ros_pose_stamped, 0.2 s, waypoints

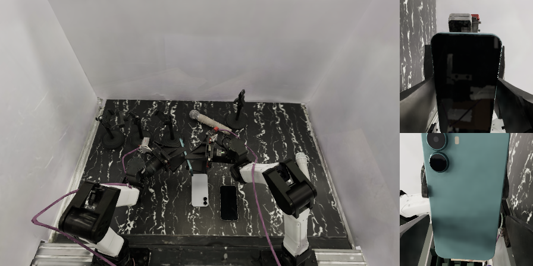R 317 68 174, 8 100 -1, 2 -1 -100, 90. L 347 97 176, 71 -70 0, 0 0 100, 71. Camera -82 36 943, 57 -1 -82, 1 -100 2
right_pose: {position: {x: 0.3167, y: 0.0684, z: 0.1744}, orientation: {x: -0.710, y: 0.022, z: -0.036, w: 0.703}}
right_gripper: {position: 0.0903}
left_pose: {position: {x: 0.3466, y: 0.0970, z: 0.1764}, orientation: {x: 0.652, y: 0.272, z: 0.275, w: 0.652}}
left_gripper: {position: 0.0713}

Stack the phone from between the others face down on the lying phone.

right_pose: {position: {x: 0.3158, y: 0.0688, z: 0.1783}, orientation: {x: -0.707, y: 0.015, z: -0.043, w: 0.706}}
left_pose: {position: {x: 0.3465, y: 0.0970, z: 0.1761}, orientation: {x: 0.653, y: 0.272, z: 0.275, w: 0.651}}
left_gripper: {position: 0.0303}
